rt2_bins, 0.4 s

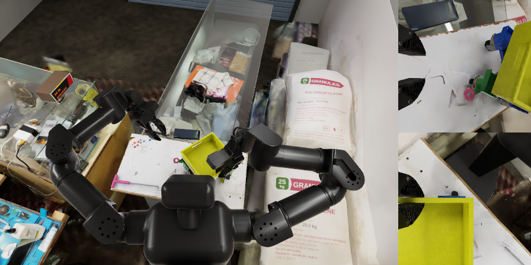R 240 -129 165, -11 23 -97, 82 57 4, 7. L 453 141 130, -28 -50 -82, -87 49 0, 34. Camera -159 -7 1091, 55 -3 -84, -2 -100 3

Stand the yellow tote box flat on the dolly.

0 129 127 120 125 133 129 255 128 128 128 128 128 128 168
